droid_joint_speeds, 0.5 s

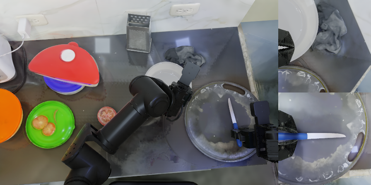R joints -1 -52 9 -118 -107 67 -59, 352 -287 21, 31 4 -95, 12 -99 -1, 16. L joints -44 6 -47 -82 67 65 42, 526 -85 36, 49 -29 -82, -50 -87 1, 0. Camera 185 90 1022, 30 0 -95, 1 -100 0

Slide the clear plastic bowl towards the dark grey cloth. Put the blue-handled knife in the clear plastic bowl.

[0.00, 0.00, 0.00, 0.00, 0.00, 0.00, 0.00, 1.00, -0.10, 0.08, 0.10, -0.14, 0.37, 0.16, 0.29, 1.00]
